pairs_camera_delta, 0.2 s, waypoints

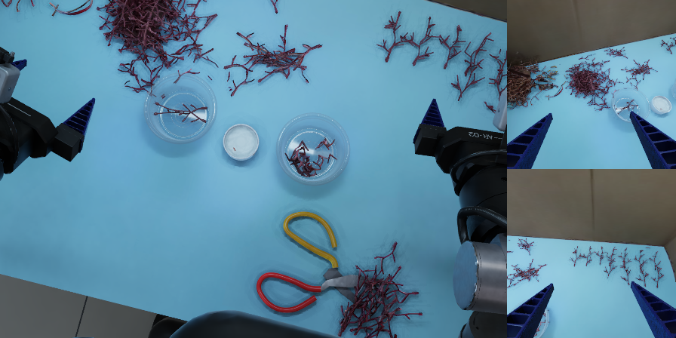R 287 -76 802, 8 -70 71, 99 14 2, 103. L -258 -111 807, 39 -62 68, 87 49 -5, 103. Camera 1017, 0 -15 -99

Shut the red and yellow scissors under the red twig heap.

R: position x=-13 y=+5 z=+10 rotation rx=-1.4 ry=-4.4 rz=+2.8
